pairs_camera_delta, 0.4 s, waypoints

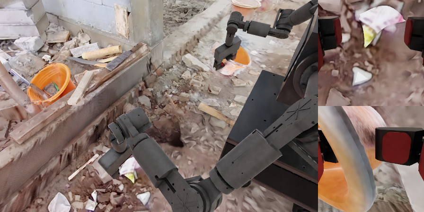R 495 -310 1705, 16 31 94, -86 52 -3, 1. L -158 270 1041, -7 43 90, 72 -60 34, 106. Camera 1058, 2 -71 -70

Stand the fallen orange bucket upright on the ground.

R: position x=+0 y=+4 z=+3 rotation rx=-0.1 ry=+0.7 rz=+0.2 grip=-1 | L: position x=+0 y=+0 z=+0
